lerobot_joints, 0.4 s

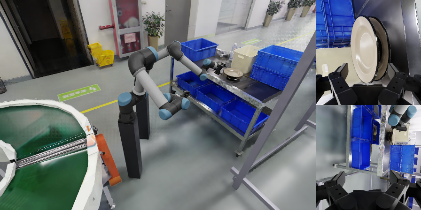R joints -216 -71 107 43 29 11, 512 -242 306, 59 66 -48, 31 36 88, 85. L joints -182 -30 67 -185 -67 76, 938 493 218, 80 36 -48, -44 -20 -88, 74. Camera 409 -1406 1165, -10 77 -62, 99 12 0
{"right_j1.pos": -216.1, "right_j2.pos": -70.7, "right_j3.pos": 107.1, "right_j4.pos": 43.4, "right_j5.pos": 29.2, "right_j6.pos": 11.2, "right_grip.pos": 100, "left_j1.pos": -182.0, "left_j2.pos": -30.1, "left_j3.pos": 66.6, "left_j4.pos": -184.7, "left_j5.pos": -67.1, "left_j6.pos": 76.2, "left_grip.pos": 86}

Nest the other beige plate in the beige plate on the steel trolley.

{"right_j1.pos": -216.1, "right_j2.pos": -70.7, "right_j3.pos": 107.1, "right_j4.pos": 43.4, "right_j5.pos": 29.2, "right_j6.pos": 11.2, "right_grip.pos": 100, "left_j1.pos": -182.2, "left_j2.pos": -30.9, "left_j3.pos": 66.6, "left_j4.pos": -183.9, "left_j5.pos": -67.0, "left_j6.pos": 76.1, "left_grip.pos": 100}
